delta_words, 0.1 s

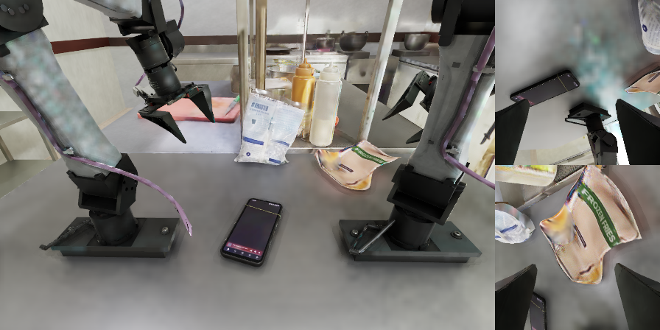R 360 215 543, -33 65 69, 74 63 -24, 80. L -122 202 522, 27 96 9, 63 -25 74, 87. Camera 339, -1 50 86, 100 2 0

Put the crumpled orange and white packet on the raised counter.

R right 2 down 3 away 1 tipaway 1 ccw 1 tipleft 5 close 6 L right 17 down 10 near 18 tipaway 6 cw 19 tipleft 6
